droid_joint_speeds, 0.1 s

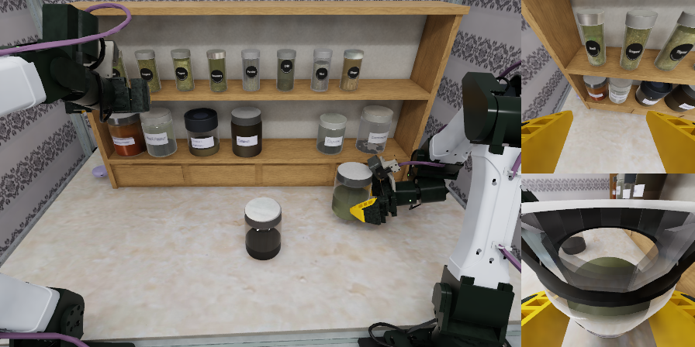R joints -17 116 59 -47 -73 -103, 324 -236 69, 20 94 -28, 98 -22 -3, 79. L joints -6 67 66 -28 -12 -7, 373 283 307, 87 9 -48, 9 -100 -1, 92. Camera -229 12 530, 82 -3 -57, -4 -100 0

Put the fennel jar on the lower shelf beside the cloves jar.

[0.01, 0.00, -0.03, 0.08, 0.01, 0.08, 0.59, 0.00, 0.00, 0.00, 0.00, 0.00, 0.00, 0.00]
